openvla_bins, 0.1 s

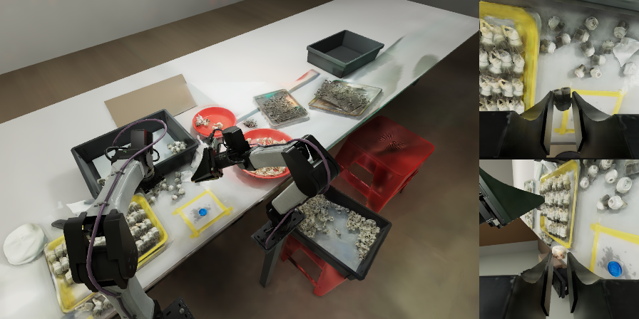R -154 64 869, -94 29 19, 29 37 88, 17. L -297 93 849, -29 27 92, 68 -62 39, 23. Camera 837, 0 -65 -76

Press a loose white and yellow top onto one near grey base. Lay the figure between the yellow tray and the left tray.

120 131 126 128 124 131 0 127 129 127 129 121 121 0
